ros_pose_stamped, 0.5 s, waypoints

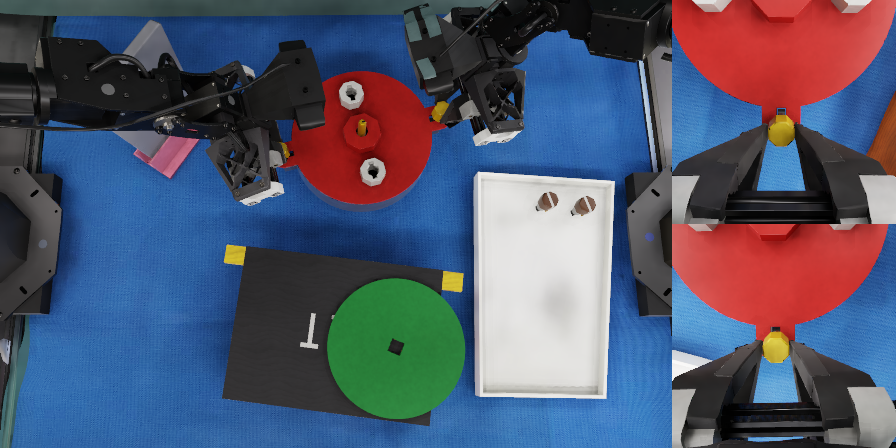R 154 -125 106, -9 36 -93, 97 26 0, 19. L 100 78 108, 9 -36 -93, -97 -25 0, 19. Camera -141 -7 792, 21 2 -98, 1 -100 -2
right_pose: {position: {x: 0.1538, y: -0.1246, z: 0.1062}, orientation: {x: -0.598, y: -0.778, z: -0.118, w: 0.151}}
right_gripper: {position: 0.0191}
left_pose: {position: {x: 0.1003, y: 0.0778, z: 0.1075}, orientation: {x: 0.778, y: -0.599, z: 0.151, w: 0.118}}
left_gripper: {position: 0.0189}

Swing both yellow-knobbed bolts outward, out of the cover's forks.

right_pose: {position: {x: 0.1611, y: -0.1482, z: 0.0980}, orientation: {x: -0.600, y: -0.776, z: -0.119, w: 0.151}}
right_gripper: {position: 0.0141}
left_pose: {position: {x: 0.0940, y: 0.1023, z: 0.0988}, orientation: {x: 0.777, y: -0.599, z: 0.151, w: 0.119}}
left_gripper: {position: 0.0144}
